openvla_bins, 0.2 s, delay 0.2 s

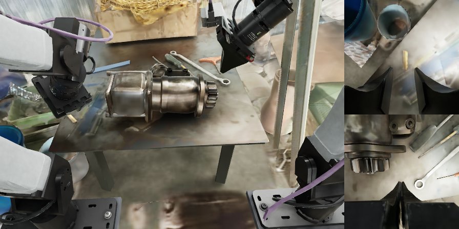R 134 -124 599, -62 47 63, 3 -79 61, 0. L -262 -11 579, -49 19 85, 71 -48 52, 36. Camera 428, -2 -73 -69

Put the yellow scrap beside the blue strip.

128 128 128 128 128 128 0 128 129 130 129 129 129 105
